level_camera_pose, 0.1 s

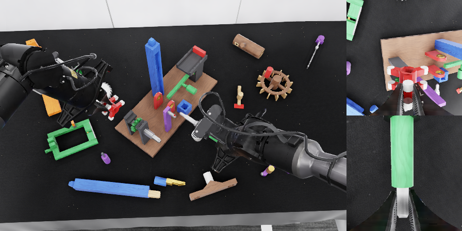R 113 649 266, -6 93 35, 60 -25 76, 11. L -159 528 310, 28 93 25, 60 -37 71, 9. Camera 704, -2 88 47, 100 2 0
R528662317494593535560475576011 L460632328528593525560463571009

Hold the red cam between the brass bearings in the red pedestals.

R528662317494593535560475576000 L470628332530591528557460571000
